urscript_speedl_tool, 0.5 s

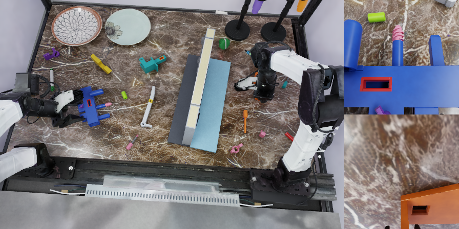R 370 899 448, 25 96 -9, 34 0 94, 18. L -311 857 369, 67 70 23, 32 0 -95, 59. Camera 926, 2 92 39, 100 -2 0

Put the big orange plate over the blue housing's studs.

speedl(in_tool([0.001, 0.003, 0.001, -0.01, 0.00, 0.00]), a=5) # right
rq_move(212) # right
speedl(in_tool([0.000, 0.000, 0.000, 0.00, 0.00, 0.00]), a=5) # left
rq_move(126) # left
